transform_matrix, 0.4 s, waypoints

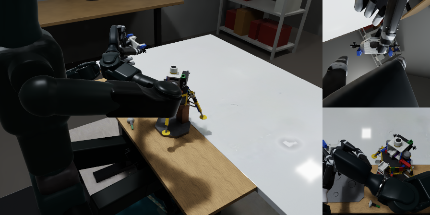R 397 143 348, 83 51 -23, -37 81 45, 90, tips -21 18 211, -15 125 208, -28 67 143, -46 80 131, -69 90 130. L 426 177 312, 67 -37 64, 73 48 -49, 56, tips 3 53 219, -1 127 214, 16 74 153, 34 84 140, 58 94 142. Camera -34 -789 747, 42 69 -58, 85 -52 -1
right matrix: -0.412 -0.373 0.831 0.397 0.291 0.811 0.508 0.143 -0.864 0.451 -0.225 0.348; gripper: 0.090; thumb: -0.021 0.018 0.211; index: -0.015 0.125 0.208; middle: -0.028 0.067 0.143; ring: -0.046 0.080 0.131; little: -0.069 0.090 0.130
left matrix: 0.126 0.727 0.675 0.426 -0.796 0.480 -0.368 0.177 -0.591 -0.491 0.640 0.312; gripper: 0.056; thumb: 0.003 0.053 0.219; index: -0.001 0.127 0.214; middle: 0.016 0.074 0.153; ring: 0.034 0.084 0.140; little: 0.058 0.094 0.142

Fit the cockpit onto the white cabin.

right matrix: -0.409 -0.376 0.831 0.399 0.288 0.811 0.509 0.147 -0.866 0.447 -0.224 0.348; gripper: 0.096; thumb: -0.021 0.018 0.212
left matrix: 0.119 0.733 0.670 0.426 -0.795 0.474 -0.378 0.177 -0.595 -0.488 0.639 0.314; gripper: 0.009
